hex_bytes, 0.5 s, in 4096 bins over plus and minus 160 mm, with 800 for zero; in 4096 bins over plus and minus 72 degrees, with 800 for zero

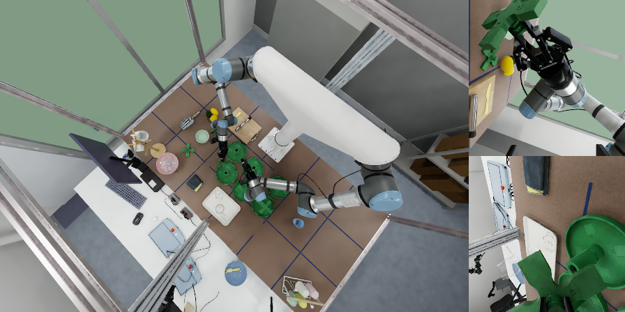R -92 1275 194, -1 55 -83, 44 75 49, 24. L 70 1162 180, -39 8 92, -32 -95 -6, 88. Camera 1503, 0 98 17, 100 0 0

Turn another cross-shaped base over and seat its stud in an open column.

5517813FEA407CF34CFFF800800800800800800000
